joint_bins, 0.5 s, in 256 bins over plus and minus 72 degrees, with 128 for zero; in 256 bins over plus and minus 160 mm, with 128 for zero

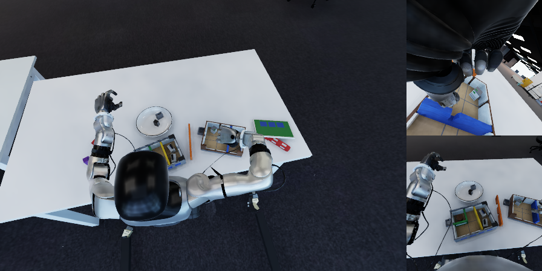R joints -80 -105 105 4 -71 -33 -52, 256 -274 83, 46 -13 -88, -30 -96 -1, 27, tips -12 -77 134, -12 -117 132, 0 -81 80, 14 -82 76, 29 -85 72. L joints -40 33 -14 14 22 29 -7, 468 175 180, 64 -48 -60, 77 43 48, 34, tips -8 69 135, -10 116 133, 0 80 80, 14 84 74, 31 84 74. Camera -142 -125 831, 50 -6 -87, -14 -99 0

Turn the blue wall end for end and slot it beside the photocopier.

130 128 129 134 127 132 123 86 128 128 128 128 128 128 128 128 128 128 128 128 128 128 128 128 128 128 128 128 128 128 108 128 128 128 128 128 128 128 128 128 128 128 128 128 128 128
